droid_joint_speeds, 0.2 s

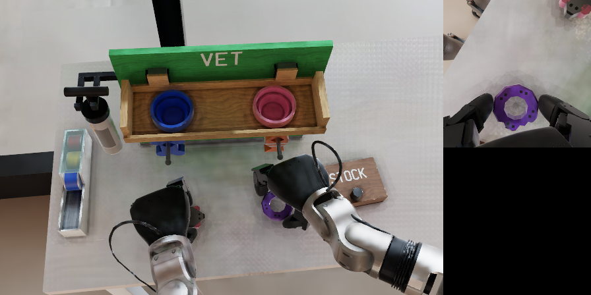R joints -33 -38 61 -3 -27 33 1, 291 -56 37, -8 23 -97, 84 54 6, 51, tips -14 52 130, -16 113 128, -47 42 59. L joints -13 22 -47 -11 46 61 4, 286 89 35, 17 -27 -95, 99 5 16, 33, tips 7 64 125, 9 105 132, 45 42 55. Camera 51 56 776, 43 -4 -90, -10 -100 0

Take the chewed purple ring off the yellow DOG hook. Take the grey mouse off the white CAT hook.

[0.03, 0.18, -0.10, 0.47, 0.26, -0.26, -0.03, 0.68, 0.000, 0.000, 0.000, 0.000, 0.000, 0.000, 0.000, 0.000, 0.000, 0.06, -0.30, 0.36, 0.01, -0.28, 0.27, -0.15, 0.86, 0.000, 0.000, 0.000, 0.000, 0.000, 0.000, 0.000, 0.000, 0.000]
